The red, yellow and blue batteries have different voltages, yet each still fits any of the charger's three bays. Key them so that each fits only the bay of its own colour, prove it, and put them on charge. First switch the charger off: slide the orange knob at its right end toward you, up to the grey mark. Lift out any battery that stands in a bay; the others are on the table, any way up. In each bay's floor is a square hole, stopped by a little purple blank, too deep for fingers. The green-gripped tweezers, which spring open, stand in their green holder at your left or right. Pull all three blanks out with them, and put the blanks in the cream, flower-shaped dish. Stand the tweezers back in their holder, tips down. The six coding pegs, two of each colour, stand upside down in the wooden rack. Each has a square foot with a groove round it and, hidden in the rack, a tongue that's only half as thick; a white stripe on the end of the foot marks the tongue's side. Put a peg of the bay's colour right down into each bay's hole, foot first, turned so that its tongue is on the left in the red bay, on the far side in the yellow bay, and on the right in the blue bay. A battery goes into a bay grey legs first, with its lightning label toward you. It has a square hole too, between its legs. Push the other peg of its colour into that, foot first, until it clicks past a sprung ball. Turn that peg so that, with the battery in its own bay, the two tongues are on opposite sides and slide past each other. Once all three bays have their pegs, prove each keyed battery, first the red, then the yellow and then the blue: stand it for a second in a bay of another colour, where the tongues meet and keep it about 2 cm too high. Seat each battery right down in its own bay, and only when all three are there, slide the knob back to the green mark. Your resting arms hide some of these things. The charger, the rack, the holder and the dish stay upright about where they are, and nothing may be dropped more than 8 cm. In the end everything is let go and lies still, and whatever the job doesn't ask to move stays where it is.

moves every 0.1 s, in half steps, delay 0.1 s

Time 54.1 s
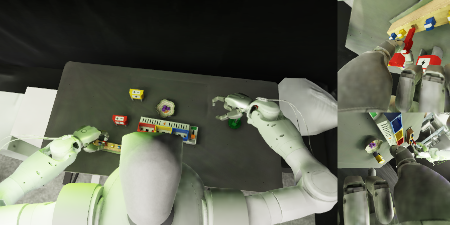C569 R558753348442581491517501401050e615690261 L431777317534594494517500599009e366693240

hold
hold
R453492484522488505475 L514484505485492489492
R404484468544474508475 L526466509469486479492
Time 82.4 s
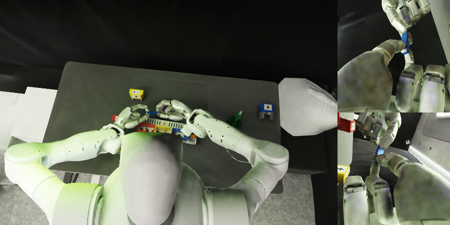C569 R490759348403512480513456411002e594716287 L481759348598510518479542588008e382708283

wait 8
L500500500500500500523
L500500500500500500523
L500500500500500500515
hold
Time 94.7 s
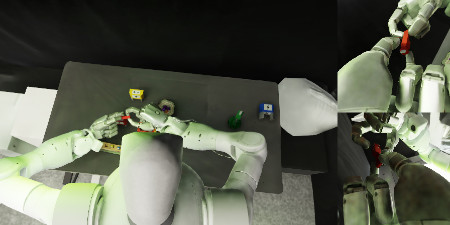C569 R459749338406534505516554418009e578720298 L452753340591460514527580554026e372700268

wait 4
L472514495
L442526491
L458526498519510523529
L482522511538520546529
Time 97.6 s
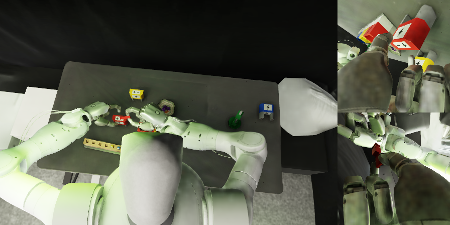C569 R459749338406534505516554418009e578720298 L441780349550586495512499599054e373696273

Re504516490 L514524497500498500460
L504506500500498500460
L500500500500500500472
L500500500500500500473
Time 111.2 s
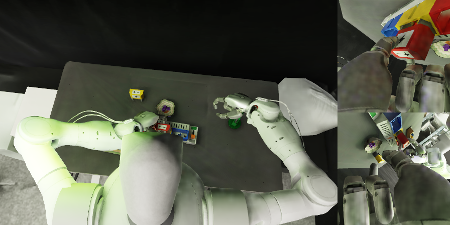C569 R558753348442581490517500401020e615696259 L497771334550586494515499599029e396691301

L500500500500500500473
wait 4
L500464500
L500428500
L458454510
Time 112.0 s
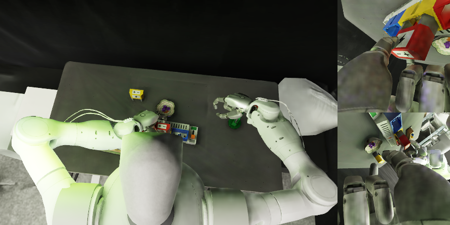C569 R558753348442581490517500401020e615696259 L497766334550586493515499599029e394689299

L415492518
L401502518
L403500518500500500490
L446498510e475490467
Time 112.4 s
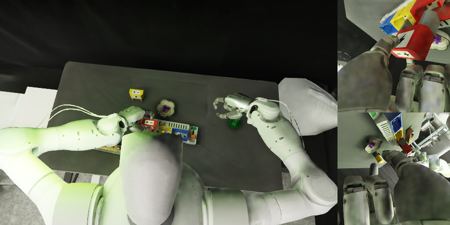C569 R558753348442581490517500401020e615696259 L483762336550586493515499599029e384685290

L488498503
hold
hold
hold
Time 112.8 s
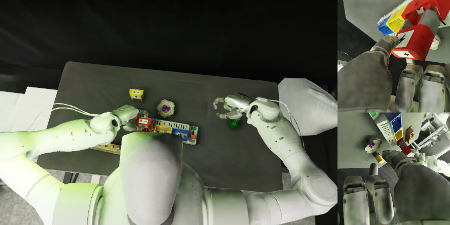C569 R558753348442581490517500401020e615696259 L476762338550586493515499599029e381684286

L508506500500500508490
L514512497499498514490
L510516498498500508490
L502522500
L500530500
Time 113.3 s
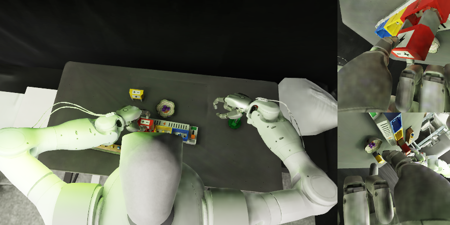C569 R558753348442581490517500401020e615696259 L478765337545589493515500599029e384684289

L502536500
L500536500
L500536500
L500526500
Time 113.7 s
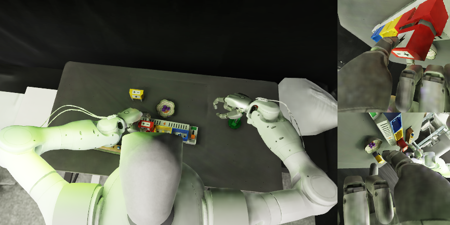C569 R558753348442581490517500401020e615696259 L478773337545589493515501599029e386687292

L500514500
L500506500
hold
hold
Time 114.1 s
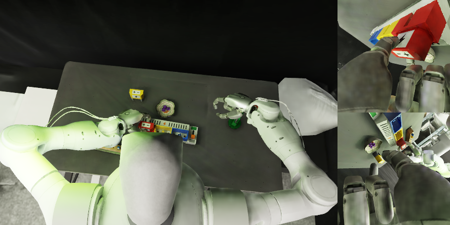C569 R558753348442581490517500401020e615696259 L478775337545589493515501599029e387688293

hold
L500500500500500500528
L500500500500500500528
L500500500500500500521
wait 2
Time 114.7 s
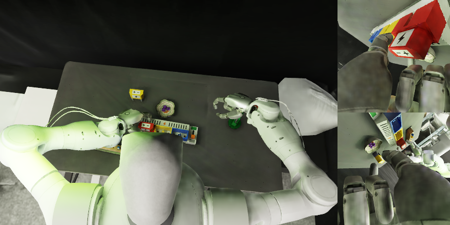C569 R558753348442581490517500401020e615696259 L478775337545589493515501599052e387688293

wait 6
L498478500
L494458500
L492450504
L492450504
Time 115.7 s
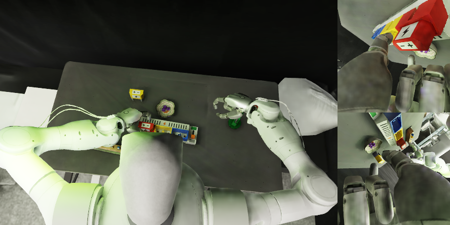C569 R558753348442581490517500401020e615696259 L478771337545589492515501599052e385686291

L451486478500498504469
L410520454500500508469
L398528448500500508490
L398526448500500508500
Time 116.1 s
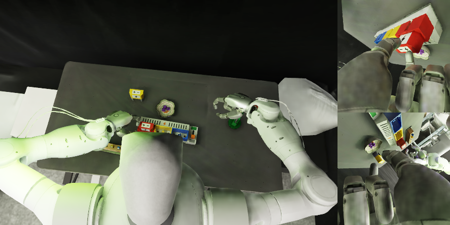C569 R558753348442581490517500401020e615696259 L464769331541591492516501599021e376685277

L400526446500500508500
L400528446500498508500
L422542459500498506500
L445554472500498504500
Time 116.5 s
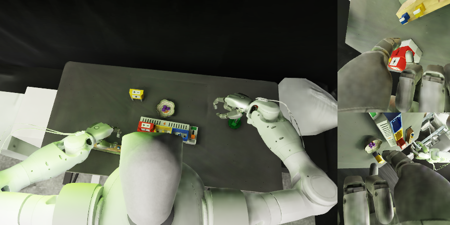C569 R558753348442581490517500401020e615696259 L443776319535593493516502599021e367691253

L473532485
L496506496
hold
hold
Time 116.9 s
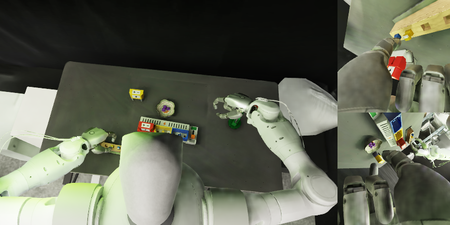C569 R558753348442581490517500401020e615696259 L438781316534594493515502599021e366693249

hold
L500512496502500500500
L500526490504500500500
L498532492
L500530498
L500516500500500500486
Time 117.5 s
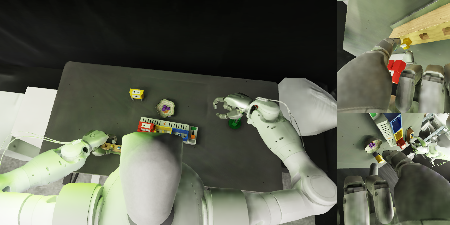C569 R558753348442581490517500401020e615696259 L438785315534594495516500599021e367692253

L500504498500500500486
hold
hold
hold
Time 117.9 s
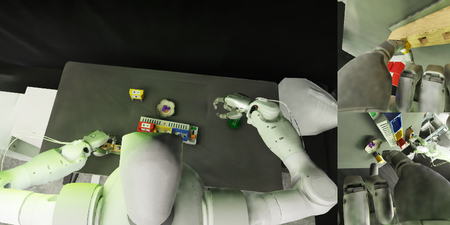C569 R558753348442581490517500401020e615696259 L438787315534594495515500599009e367691255

hold
L500486500
L500470500
L500462504
L500462502
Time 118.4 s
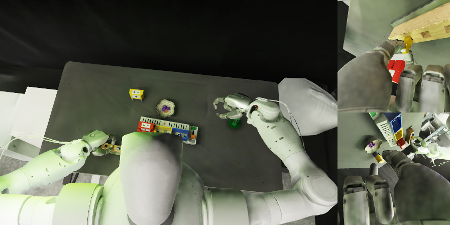C569 R558753348442581490517500401020e615696259 L438784315534594494516501599009e366692249

L498464502
L498464502
L500480502
L500494502
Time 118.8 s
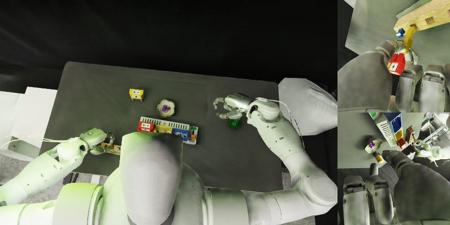C569 R558753348442581490517500401020e615696259 L438777315534594494516501599009e366696240

hold
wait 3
R456506508483516521505 L515460517491494488493
R413512514468534541505 L527420533483490475493
R400516512464536546500 L538414546477486467493
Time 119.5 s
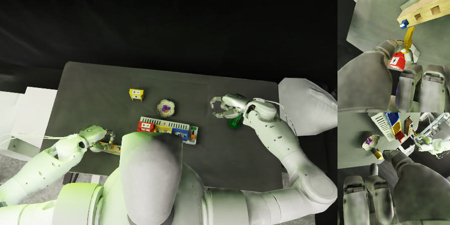C569 R554753349435576490511496401022e615697260 L439772317538592492513503599009e366696240

R402516512462536548500 L545418556472482461493
R400516512462536548500 L549442562470482457493
R400516512464534548500 L553466564468482455493
R400514512464534548500 L557492564464480452493
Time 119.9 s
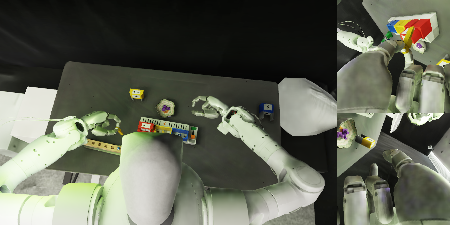C569 R529757353408540496488463408024e610706267 L450755330569570480503524597009e368690256

R400514512462536548500 L559512567462478450493
R400514512462536548500 L559520567462480450493
R398514513464534546500 L561520565464480450493
R401510514473524533500 L563520563462480450493
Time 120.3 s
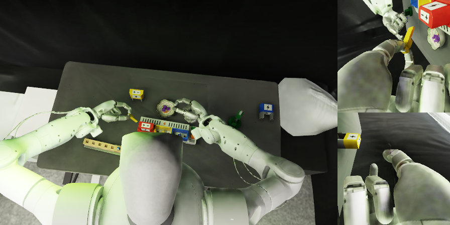C569 R508760356402505517483433427024e602719273 L462756346593531480502550586009e377687280

R405504516483516523500 L563520565462480450493
R446500510492508510500 L563520565462478450493
R486498501 L563520563462478448493e558584537
L536514534479488471493e533554515
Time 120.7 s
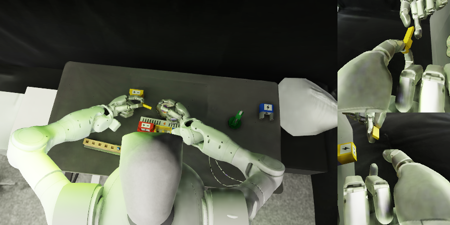C569 R493760358404494527487424436024e593729278 L475759361599487494513571569009e389699294

L510508502496500494493
hold
hold
hold
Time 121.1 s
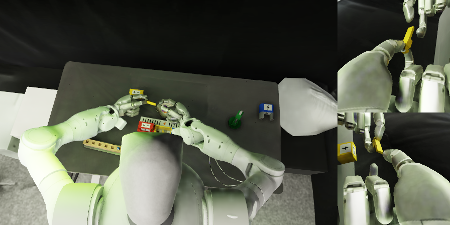C569 R493760358404494527486424436024e593729278 L478760364598479497517573566009e393705296

hold
R486496503502504496500
R474494505504506490500
R468492503502506490500
R468492505502508490500
R480494503502504494475
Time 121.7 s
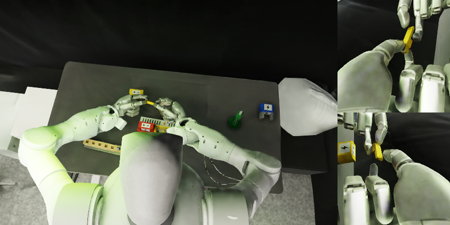C569 R489759359405500531479426436024e590729280 L478760364598479497517573566009e393705296

R494498500500500500475
hold
hold
hold
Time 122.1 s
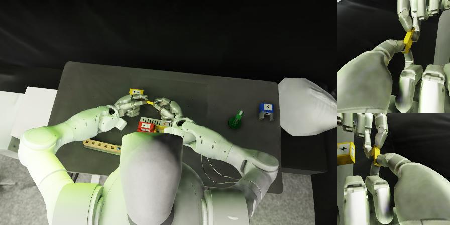C569 R486759360406502533476427436002e589729282 L478760363598479497517573566009e393705296

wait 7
L500500500500500500522
L500500500500500500522
L500500500500500500515
hold
hold
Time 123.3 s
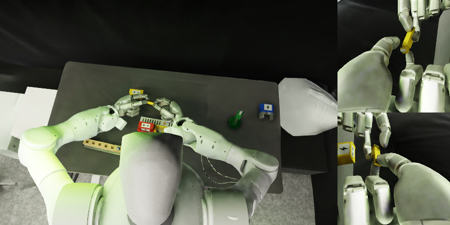C569 R486759360406502533476427436002e589729282 L478760363598479497517573566026e392705295

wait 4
L468506501
L436512503
L443518517519506521528
L461520530538514540528
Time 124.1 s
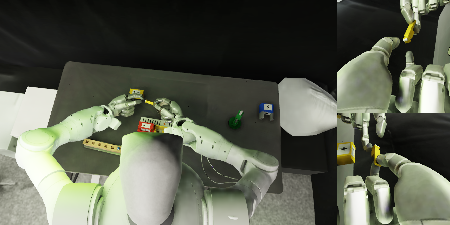C569 R486759360406502533476427436002e589729282 L470762364598483495516572568034e391704294

L470516537542518544513e508496510
L468518535542518546500e508498508
L466520536542516544500
L468516537542516544500
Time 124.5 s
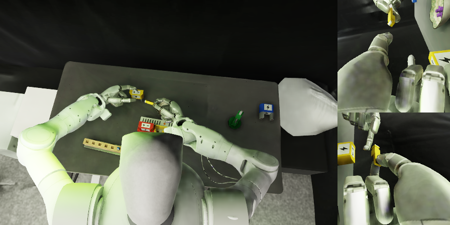C569 R486759360406502533476427436002e589729282 L462767372596520483505550587054e393702296

L470516535542516544500
L468516537544518544500
L468518537544518544500e510498510
L470516535542518544500e508498506
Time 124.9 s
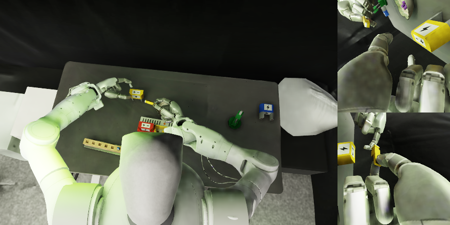C569 R486759360406502533476427436002e589729282 L455771380580557484505519598054e397699300

L487530525532512535500
L509538516521508523500
L510526506509504512500
L504506502
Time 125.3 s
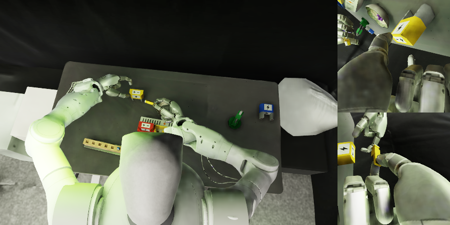C569 R486759360406502533476427436002e589729282 L453777385564576492511500599054e400700302

hold
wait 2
L508516500502502498500
L518532497
L526536495
